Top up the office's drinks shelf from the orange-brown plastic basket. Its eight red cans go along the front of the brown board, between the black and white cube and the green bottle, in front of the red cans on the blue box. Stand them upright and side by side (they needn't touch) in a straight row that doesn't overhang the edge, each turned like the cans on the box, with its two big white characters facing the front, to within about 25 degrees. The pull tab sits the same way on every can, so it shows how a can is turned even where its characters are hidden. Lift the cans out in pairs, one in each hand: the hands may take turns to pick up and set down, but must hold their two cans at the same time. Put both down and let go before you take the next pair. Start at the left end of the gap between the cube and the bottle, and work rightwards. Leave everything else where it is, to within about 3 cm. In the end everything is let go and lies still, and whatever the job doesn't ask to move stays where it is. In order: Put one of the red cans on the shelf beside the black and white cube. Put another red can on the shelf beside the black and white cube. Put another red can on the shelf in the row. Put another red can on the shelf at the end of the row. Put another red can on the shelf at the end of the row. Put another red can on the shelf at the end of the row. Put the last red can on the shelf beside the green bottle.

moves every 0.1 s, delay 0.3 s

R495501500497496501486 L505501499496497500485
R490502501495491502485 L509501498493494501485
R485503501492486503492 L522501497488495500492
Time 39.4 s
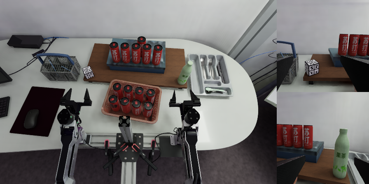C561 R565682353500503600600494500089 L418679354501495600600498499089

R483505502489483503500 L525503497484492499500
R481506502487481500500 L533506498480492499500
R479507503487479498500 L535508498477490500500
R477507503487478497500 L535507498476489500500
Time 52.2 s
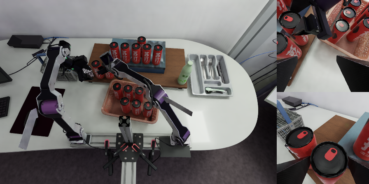C561 R451690403460567563584499555067 L433680378548586517534500406074

R528430513505497504500
R533430516506496505500
R538433512506496505500
R540435506506495505500
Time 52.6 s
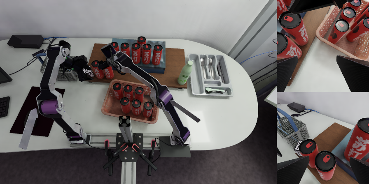C561 R456671401457564563582499557074 L433680378548586517534500406074

R542440494505494504500
R545444485504493503500
R546454470502492502500 L512502497500502500500
R546461461501492500500 L523504494500504500500
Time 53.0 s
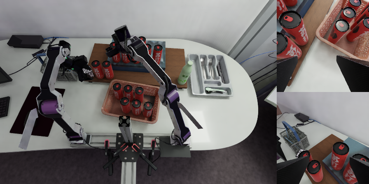C561 R470648404448558563577500564074 L433680378548586517534500406074

R545478451498491498500 L539507489500507501500
R542490449497490497500 L548508486500509501500
R540509447496490495500 L558510483500512500500
R538522446496491494500 L562511483500512500500
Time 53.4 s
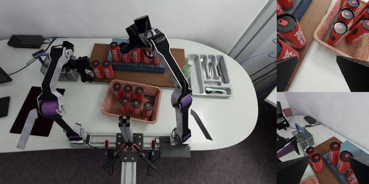C561 R486631392440557556568500573074 L438681377549586515531500405074

R535535447495491493500 L564512482500512501500
R532542449495491494500 L564512482500512501500
R528549454495492494500 L564513482500512501500
R526554457496492493500 L563515483499512501500
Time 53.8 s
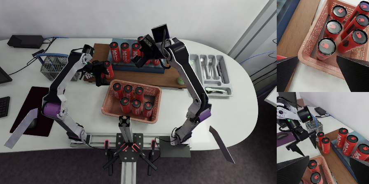C561 R500636372437564544557499582074 L461685371551586508516500401074

R522558460496492493500 L558514485499511501500
R520560462496493493500 L552511488500510501500
R518562464496493493500 L539508492500507501500
R517563465496492493500 L529506494500505501500
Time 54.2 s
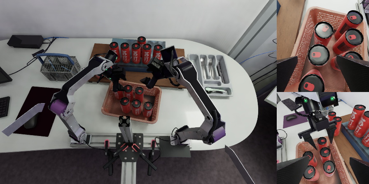C561 R509655355439572533546499589074 L486689363552586500500499400074

R515558469496493494500 L515504498
R513552473497494494500 L506502501
R509539479498495496500 L502501501
R506530484498497497500
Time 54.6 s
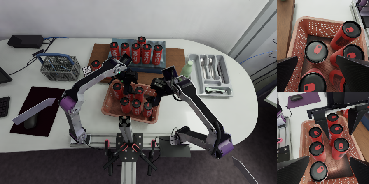C561 R516678342443579523537499593074 L500692360551586494491499400074

R503515492
R502506497
hold
hold
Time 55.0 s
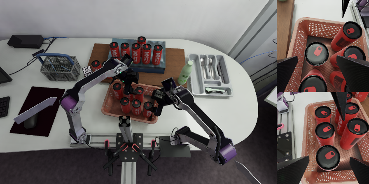C561 R519692335446582517532501595074 L500692360551586494491499400074

hold
hold
L505509500
L509518500
L509526498
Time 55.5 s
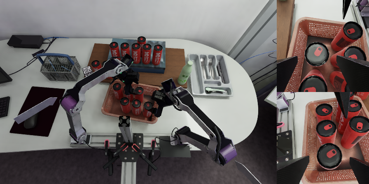C561 R519693334446583517531501595074 L501692360550586495491499400074

L507530497
L504524497
L502518497
L500510498
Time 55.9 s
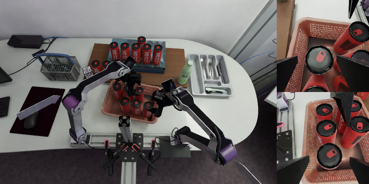C561 R519693334446583517531501595074 L504698361552586496491501400074

L499506499
L499503499500500501460
L499502499500500501460
L500501499500500500460
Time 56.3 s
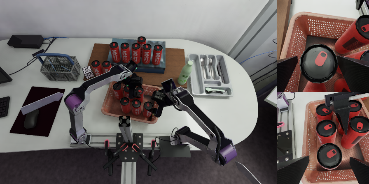C561 R519693334446583517531501595074 L506703360551586495491500400074

L499501499500500500460
R495508501 L499492499500500500460
R491516503 L499483499499500500460
R491524502 L500467499499496500490
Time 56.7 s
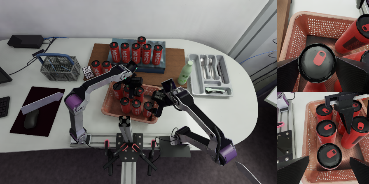C561 R519693334446583517531501595074 L506704360551586496491500400055

R492528501 L504452502501492499490
R495524500 L509443506504485497490
R497518499 L510442507505479495490
R499511499 L507450509504476496490
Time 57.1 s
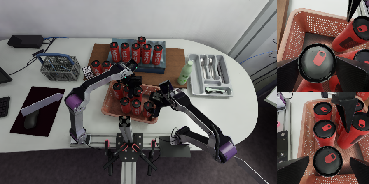C561 R516698336445581519531499595074 L504700359546588494496496400055

R500507499 L504457512504475496490
R500503500500500499460 L502467517504476496490
R500502500500500499460 L500472520504476496490
R500501499499500500460 L496478523503475497490
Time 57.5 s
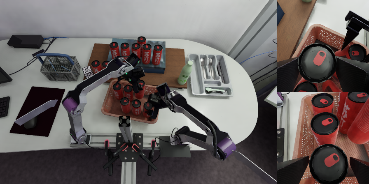C561 R515704336446582518530500595074 L506685363546588511529497404055

R500501500499501500460 L493483524503475498490
R500492500499501500460 L488487524502475498490
R500482500499500500460 L485488524502475498490
R500472505 L481489523502475498490
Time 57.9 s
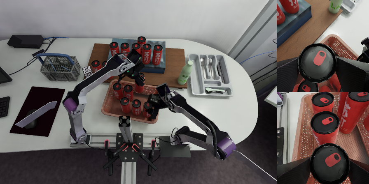C561 R515704336446582518530499595055 L505678371539587529562499422055

R498463512 L478490523503474499490
R496457534503502503490 L475491522502474499490
R494456552503503502490 L474492521502474499490
R485457562503504502490 L472492521502474499490
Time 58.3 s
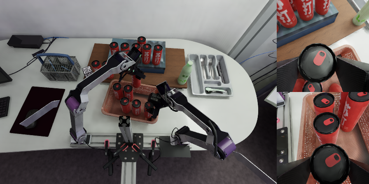C561 R516700335449584515531502595055 L498678379525587542586500450055

R477458562502504502490 L471493520502474499490
R473465558502504502490 L470493520502474499490
R474473554502504502490 L470493520501474499490
R480484542501503501490 L473493518502477499490
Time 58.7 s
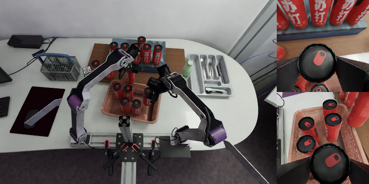C561 R513686353449584518534501594055 L488678387507587548599500486055

R484491533 L476494517502479499490
R491494518 L482494512502484499490
R495494509 L486493511502489500490
R498492503 L490497515502489499490
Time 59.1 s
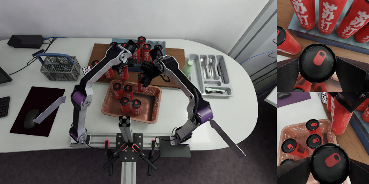C561 R505679371449584520538501592055 L477679394489588547598501521055

R498491502 L492502521502487499490
R499492502 L493512517502489500490
R499492502 L494520509502492500490
R499493501 L496511502501496500490
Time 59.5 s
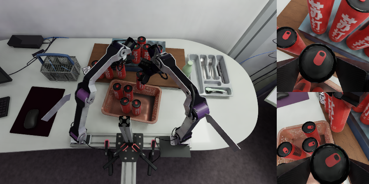C561 R504679374450584520539501592055 L472680398481588544592500539055

R499495501 L496498500
R499497500 L497489502503499499490
L497488502503499499490
L497488502503499499490
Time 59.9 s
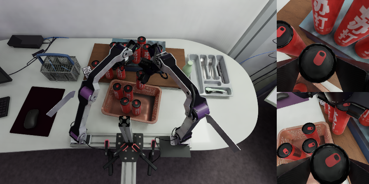C561 R504678374449584521539500592055 L471688401476588541588502547055

L497488502503499499490
L497491501
L499494500
L499497500
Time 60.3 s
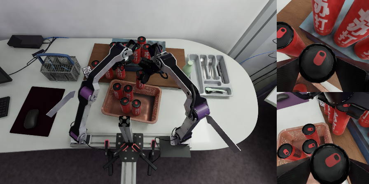C561 R504677374449583522539500592055 L471687401476587542588501547055

hold
hold
hold
L496507500
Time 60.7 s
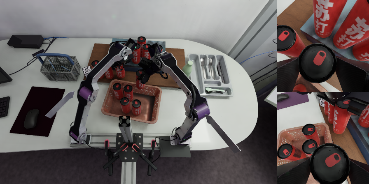C561 R504677374449583522539500592055 L470685402477587544588500548055

L492513501
L491517500
L493518499
L498513499
L500509499
L501505500
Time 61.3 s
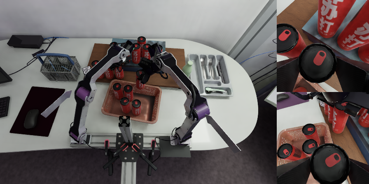C561 R504677374449583522539500592055 L467689402476587544588500548055

L501503500
L501503500500501500514
L501503500500501500512
L501503500499501500510
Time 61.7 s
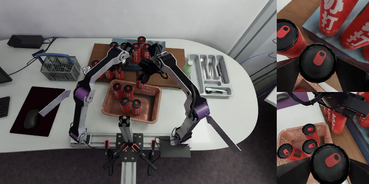C561 R504677374449583522539500592055 L467692402476587544588500548055

L501507499
L501508499
L500507499
L501497498
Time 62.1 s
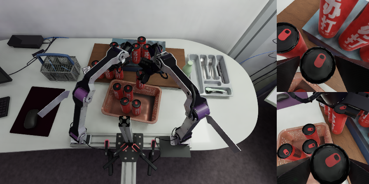C561 R504677374449583522539500592055 L467690402477586546588498548065

L502486496
L504475493
L506469490
L494472482502508499509
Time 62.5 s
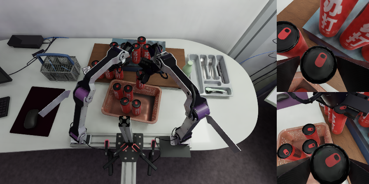C561 R504677374449583522539500592055 L467690402476587544588500548066

L482479475503515499509
R493499512500503500490 L478482465503518500505
R486497523500506500490 L482480462504520500500
R476499541501508500490 L493489458505523500500
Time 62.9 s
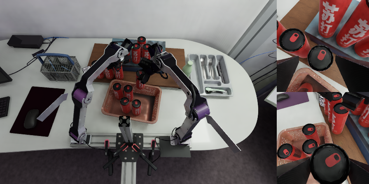C561 R504677374449583522539500592055 L466681397479586546592501540071

R469501551501510500490 L501497457507524499500
R467511550501510500490 L508505455507525499500
R468519544500509499490 L510509456507525499500
R475524529499507499490 L513512457507525498500
